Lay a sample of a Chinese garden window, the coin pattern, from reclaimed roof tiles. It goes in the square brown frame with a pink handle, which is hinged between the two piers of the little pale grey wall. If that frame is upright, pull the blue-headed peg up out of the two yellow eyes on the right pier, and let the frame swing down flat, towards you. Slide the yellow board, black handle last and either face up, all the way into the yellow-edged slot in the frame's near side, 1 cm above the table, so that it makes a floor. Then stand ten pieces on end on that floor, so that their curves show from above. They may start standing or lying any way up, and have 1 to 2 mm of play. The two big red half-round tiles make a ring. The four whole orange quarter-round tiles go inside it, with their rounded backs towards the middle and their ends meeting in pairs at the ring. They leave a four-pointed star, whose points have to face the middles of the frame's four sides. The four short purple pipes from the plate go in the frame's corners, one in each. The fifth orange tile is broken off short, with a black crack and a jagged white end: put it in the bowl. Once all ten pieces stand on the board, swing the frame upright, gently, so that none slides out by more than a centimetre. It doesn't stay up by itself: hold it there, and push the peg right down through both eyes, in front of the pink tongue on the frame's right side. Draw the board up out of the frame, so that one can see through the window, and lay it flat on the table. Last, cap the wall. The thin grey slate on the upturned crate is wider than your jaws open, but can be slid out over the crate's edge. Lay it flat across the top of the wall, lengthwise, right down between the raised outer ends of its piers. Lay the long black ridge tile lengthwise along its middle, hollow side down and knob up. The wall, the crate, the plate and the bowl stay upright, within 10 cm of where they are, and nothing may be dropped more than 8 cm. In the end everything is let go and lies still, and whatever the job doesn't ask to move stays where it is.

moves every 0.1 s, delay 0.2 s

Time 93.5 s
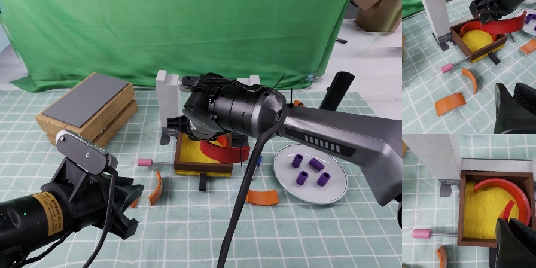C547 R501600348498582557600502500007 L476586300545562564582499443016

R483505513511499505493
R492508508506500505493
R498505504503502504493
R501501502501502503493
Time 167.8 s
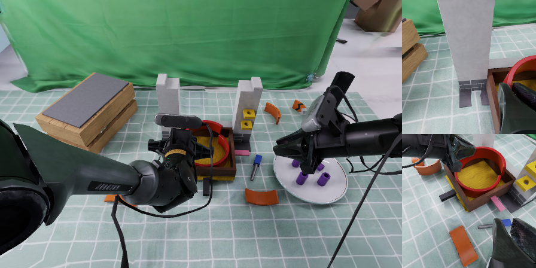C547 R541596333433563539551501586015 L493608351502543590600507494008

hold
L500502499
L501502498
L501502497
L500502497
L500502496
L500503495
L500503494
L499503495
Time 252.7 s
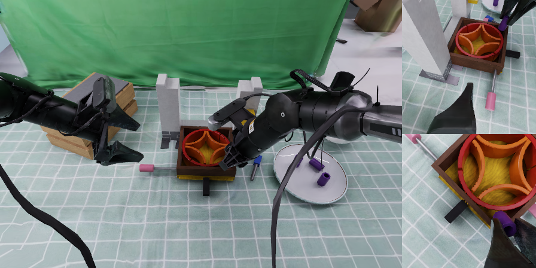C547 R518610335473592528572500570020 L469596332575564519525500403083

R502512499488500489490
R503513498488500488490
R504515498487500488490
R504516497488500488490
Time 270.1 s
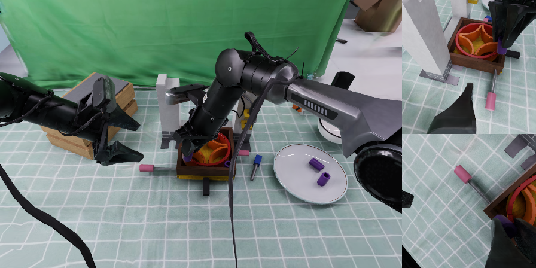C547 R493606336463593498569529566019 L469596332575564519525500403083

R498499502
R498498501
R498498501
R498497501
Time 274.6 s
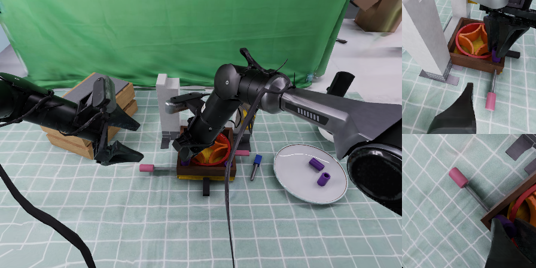C547 R492613337461592500568529567019 L469596332575564519525500403083

R499501499511501490490
R499499500511501490490
R499499500511501490490
R499499500510501491490
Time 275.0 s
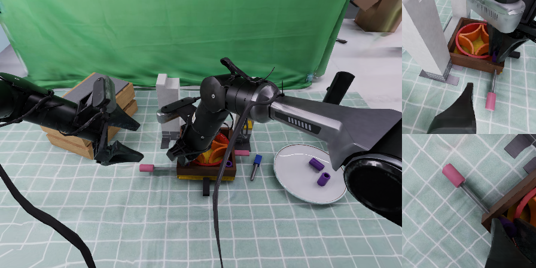C547 R491615337470595508570516569019 L469596332575564519525500403083

R500499500507501494490
R501498500504501497490
R501498500
R501498500
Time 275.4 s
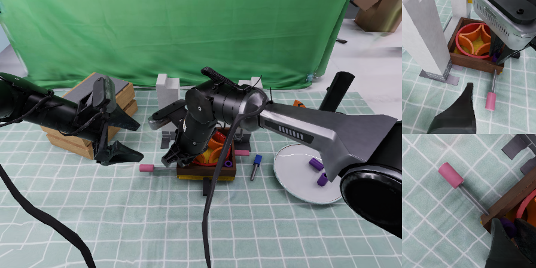C547 R491616337479596517571502571019 L469596332575564519525500403083

R501498500
R501498500
R501498500
R501498500
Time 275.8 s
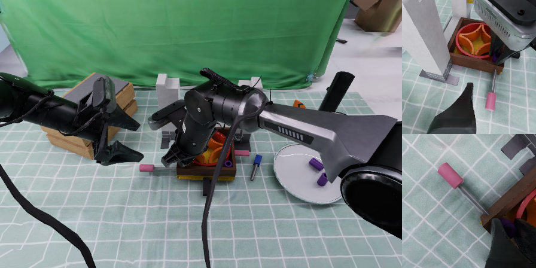C547 R491616337480596518571502570019 L469596332575564519525500403083

R500498500
R499498500
R499498500
R499498501
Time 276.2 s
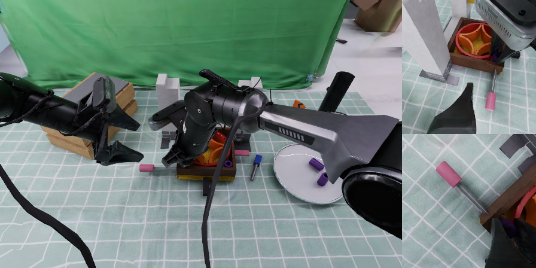C547 R491616336481596519571501570019 L469596332575564519525500403083

R499498501
hold
hold
R499499501500500500514
R499499501500500500509
R500499500500500500506
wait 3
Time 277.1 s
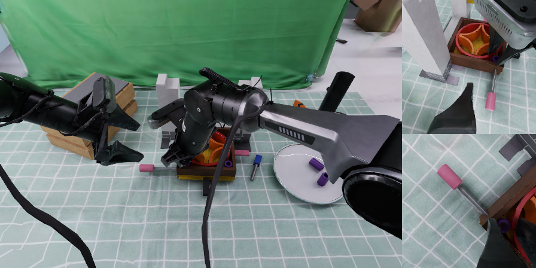C547 R491615337480596519571501570027 L469596332575564519525500403083

hold
R503490497
R504478495
R511460491501503506506
R517448488503507513506
R520456487505511520508
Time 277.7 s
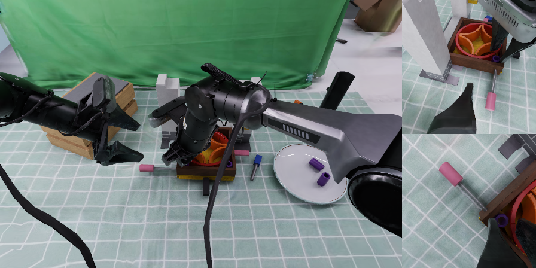C547 R492611336480596519571501570028 L469596332575564519525500403083

R520469492507514525505
R522486499510517526506
R525495503512518525500
R534499507515521523505
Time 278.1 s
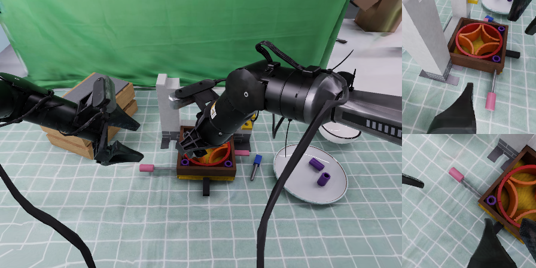C547 R499597331464589528577512562038 L469596332575564519525500403083

R542500508517523520500
R555501508519526517500
R566502506520528514500
R575505503519530509505
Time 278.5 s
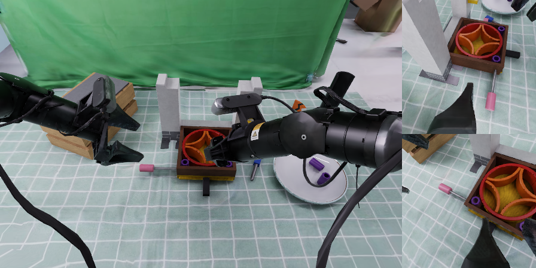C547 R511597331454574549585523547043 L469596332575564519525500403083

R580507500518530506505
R582513497516529499500
R583518494514528495500
R578522491510526491500
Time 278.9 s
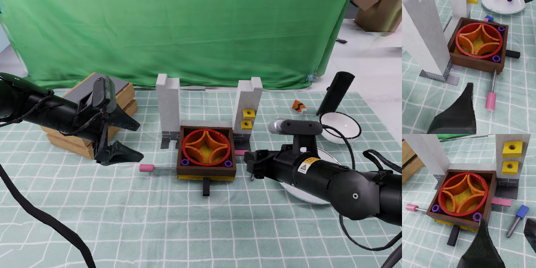C547 R535600331466558574594525523048 L469596332575564519525500403083

R574524489508524489500
R565524489504520486500
R558525488501517485500
R547520489500514487500
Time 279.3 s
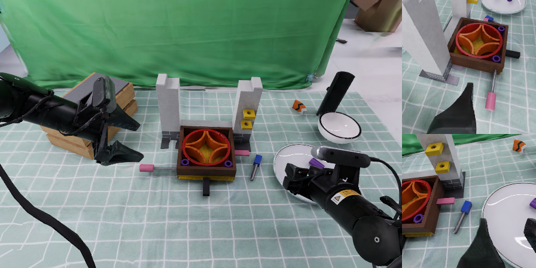C547 R559607328492551586599516499048 L469596332575564519525500403083

R539516489500511488500
R526510493500507492500
R516506496500504495500
R510503498499503497500
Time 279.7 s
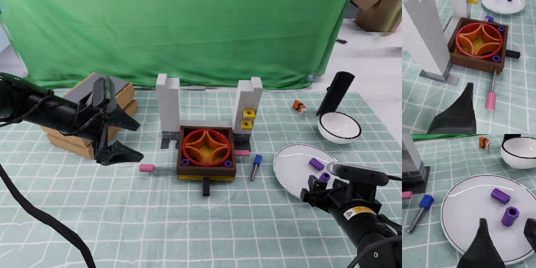C547 R571612325509550586599505487048 L469596332575564519525500403083

R507503498499502497500
R507503498499502498500
R506503498
R505503498
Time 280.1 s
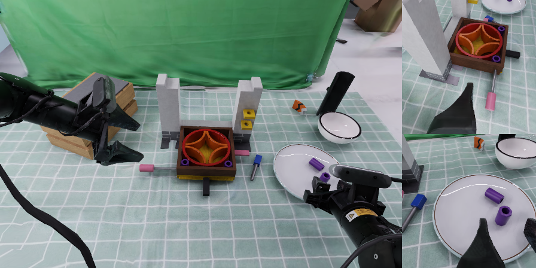C547 R574613324512550586599502485048 L469596332575564519525500403083

R504502498
R503501499
hold
hold
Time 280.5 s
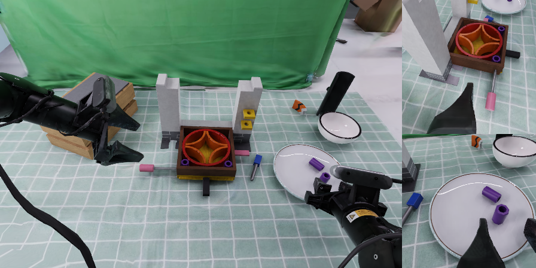C547 R575614324513550585599501484048 L469596332575564519525500403083

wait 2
R503503507
R505506512
R503505513
R498502515
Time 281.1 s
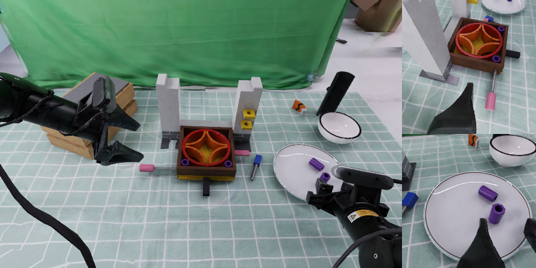C547 R577615324516551585598500482048 L469596332575564519525500403083

R497501515502498501500
R498501514
R497500512
R497500511
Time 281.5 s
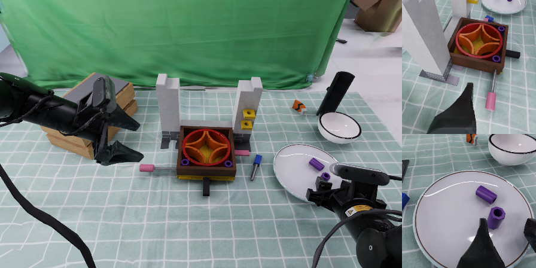C547 R578617327516551584598499482048 L469596332575564519525500403083

R497500511
R497500512
R496500512
R496499509
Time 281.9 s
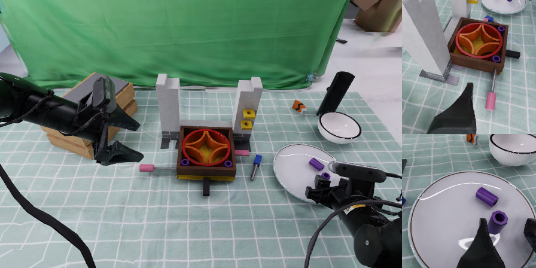C547 R579619329516551584598498483048 L469596332575564519525500403083

R496498507
R496497505
R496496505
R496496505502499502460
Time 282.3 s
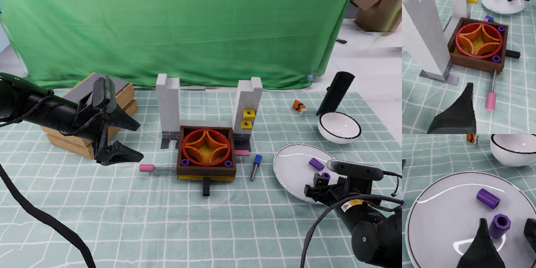C547 R579619331516551584599498483048 L469596332575564519525500403083

R496497505502499502460
R496497504502499501467
R498498503501500501481
R498499502501500500481
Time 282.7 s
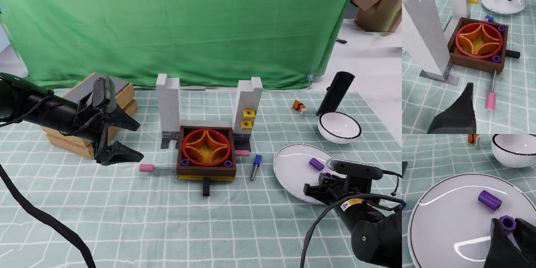C547 R578619332515551585599499483020 L469596332575564519525500403083

R499500501500500500481
hold
hold
hold
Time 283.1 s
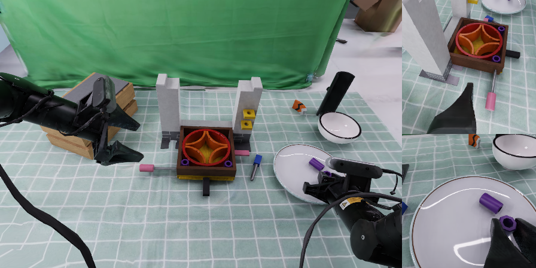C547 R578619332514550585599500483020 L469596332575564519525500403083

hold
R500493500
R500485500
R492475503501497501490
R484469506502494502490
R464467512505486504490
R448466516507480506490
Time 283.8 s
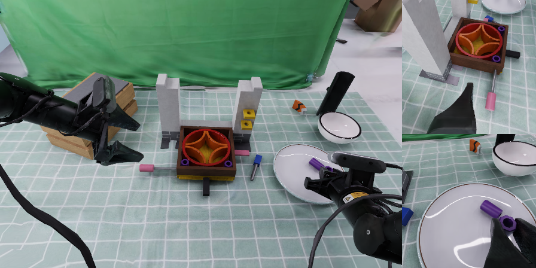C547 R577613333513549586599501485020 L469596332575564519525500403083

R437464514509475506490
R431461512509473507490
R430459505509472506490
R431457500509472505490
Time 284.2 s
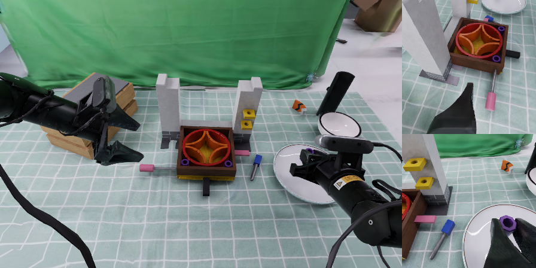C547 R560602338491542590600508506020 L469596332575564519525500403083

R432456493509471503490
R434455488510472501490
R434455487510472499490
R434455488511473498490
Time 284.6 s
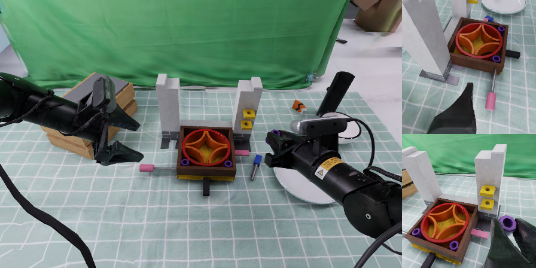C547 R537589338461532586592512537020 L469596332575564519525500403083

R435467502510476497490
R435478515509479497490
R443504532506486497490
R452523541503492498490
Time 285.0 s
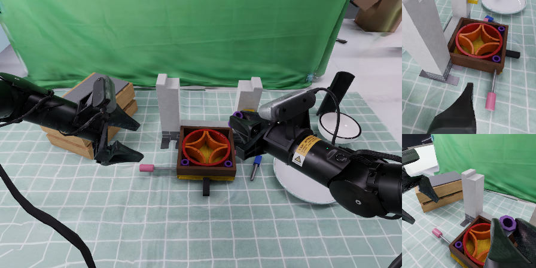C547 R517576336439523576579506561020 L469596332575564519525500403083

R463537546502497499490
R469542546
R476540540
R481537534
